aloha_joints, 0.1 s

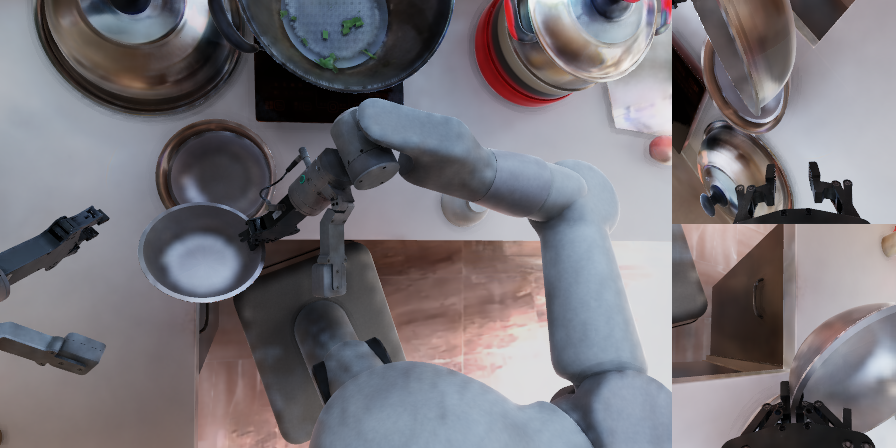R joints 66 25 -71 -90 6 -25 70, 332 96 128, -29 62 -73, 22 78 58, 3. L joints -72 76 69 -92 -2 -51 -62, 430 301 173, 25 -52 -82, -34 74 -58, 31. Camera 356 82 766, -6 -18 -98, -32 -93 19
[-1.259, 1.322, 1.198, -1.603, -0.029, -0.899, -1.080, 0.44, 1.144, 0.444, -1.248, -1.576, 0.110, -0.429, 1.224, 0.05]

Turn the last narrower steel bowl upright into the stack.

[-1.259, 1.322, 1.198, -1.603, -0.029, -0.899, -1.080, 0.45, 1.299, 0.431, -1.317, -1.539, -0.014, -0.457, 1.241, 0.00]
